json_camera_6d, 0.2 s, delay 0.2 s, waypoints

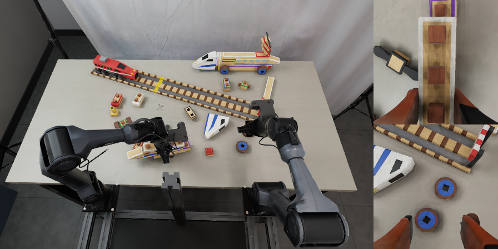R 253 10 836, -2 1 100, 100 -8 2, 51. L -85 78 889, 2 28 96, 21 94 -27, 31. Camera 903, -2 -50 -86
{"right": {"position": [0.253, 0.010, 0.836], "rotation": [-0.079, -0.997, 0.007, 0.997, -0.079, 0.022], "gripper": 0.051}, "left": {"position": [-0.085, 0.078, 0.889], "rotation": [0.979, -0.202, 0.041, 0.205, 0.939, -0.275], "gripper": 0.031}}

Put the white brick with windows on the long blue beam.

{"right": {"position": [0.253, 0.010, 0.836], "rotation": [-0.081, -0.997, 0.007, 0.997, -0.080, 0.023], "gripper": 0.051}, "left": {"position": [-0.086, 0.079, 0.890], "rotation": [0.976, -0.215, 0.035, 0.216, 0.934, -0.284], "gripper": 0.018}}
